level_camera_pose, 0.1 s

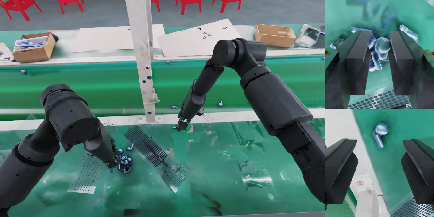R 65 550 329, -20 98 7, -22 2 -98, 39. L -172 566 190, 5 100 2, -33 0 94, 16. Base. Camera 613, -1 81 58, 100 1 0
R516638332480598507478502402039 L457642298505600502467500594016 B500500500

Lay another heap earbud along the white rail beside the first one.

R516638332480598507478502402040 L468640297511599502487499599012
